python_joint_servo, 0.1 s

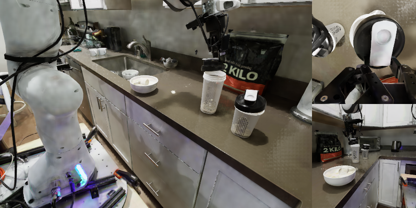R joints 13 9 -23 -100 -14 114 27, 616 -151 237, 5 -29 -96, 50 84 -23, 42. Camera -23 -491 408, 56 66 -50, 76 -65 0
arm.servo_j([0.226, 0.152, -0.394, -1.751, -0.239, 1.986, 0.463])
arm.gripper.move(0.042)

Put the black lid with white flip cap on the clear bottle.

arm.servo_j([0.220, 0.140, -0.402, -1.779, -0.242, 2.010, 0.452])
arm.gripper.move(0.001)
